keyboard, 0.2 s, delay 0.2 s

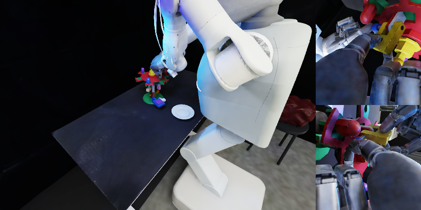R 24 423 916, -2 57 -82, 56 -67 -49, 0, tips -39 -91 193, -39 -95 193, -26 -75 100, -5 -78 93, 13 -85 83. L 14 390 869, 9 79 61, -99 2 12, 11, tips -39 85 192, -40 105 193, -25 77 99, -4 79 94, 15 84 84. Camera 622, 0 62 79, 100 0 0

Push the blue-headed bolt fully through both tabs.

R> d1 w1 L> d1 w1 j1 x11
